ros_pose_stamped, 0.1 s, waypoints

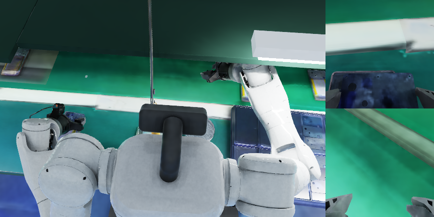R 569 -116 128, 55 54 -64, 71 -71 0, 57. L 347 386 57, 72 -10 -69, -11 -99 2, 69. Camera -246 -12 1044, 56 5 -83, 10 -100 0
right_pose: {position: {x: 0.5689, y: -0.1156, z: 0.1280}, orientation: {x: -0.836, y: -0.347, z: -0.394, w: 0.161}}
right_gripper: {position: 0.0566}
left_pose: {position: {x: 0.3470, y: 0.3856, z: 0.0571}, orientation: {x: 0.918, y: -0.046, z: 0.392, w: 0.032}}
left_gripper: {position: 0.0692}

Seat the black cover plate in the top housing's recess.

right_pose: {position: {x: 0.5688, y: -0.1155, z: 0.1279}, orientation: {x: -0.835, y: -0.348, z: -0.393, w: 0.162}}
right_gripper: {position: 0.0572}
left_pose: {position: {x: 0.3259, y: 0.4040, z: 0.0556}, orientation: {x: 0.923, y: -0.035, z: 0.382, w: 0.012}}
left_gripper: {position: 0.0591}
